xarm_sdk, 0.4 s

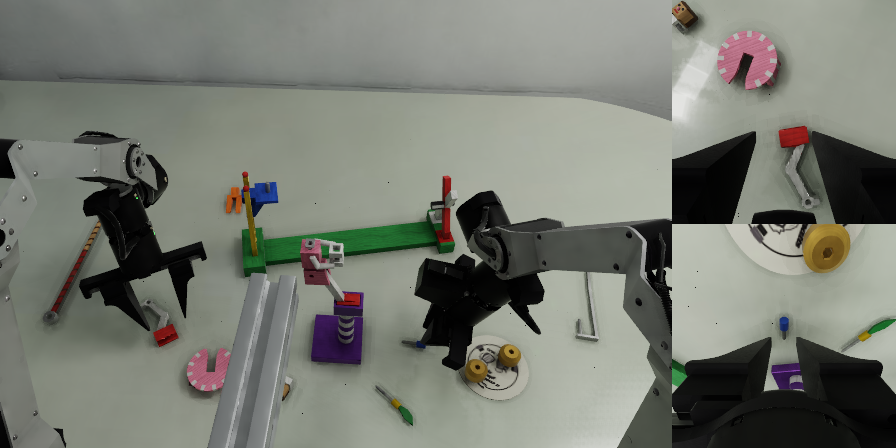R 276 -136 43, 7 39 -92, -99 16 0, 24. L 266 240 52, -35 -22 -91, -45 89 -5, 50. Camera -122 -37 708, 66 5 -75, 8 -100 0
right.set_servo_cartesian([276.3, -136.2, 42.8, -179.9, 23.1, -99.4])
right.set_gripper_position(235)
left.set_servo_cartesian([266.1, 240.4, 52.3, -177.1, -24.4, -154.7])
left.set_gripper_position(482)

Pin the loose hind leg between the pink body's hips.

right.set_servo_cartesian([276.5, -136.4, 43.0, -179.8, 23.1, -99.4])
right.set_gripper_position(239)
left.set_servo_cartesian([262.9, 248.4, 44.9, -179.5, -32.3, -146.3])
left.set_gripper_position(480)
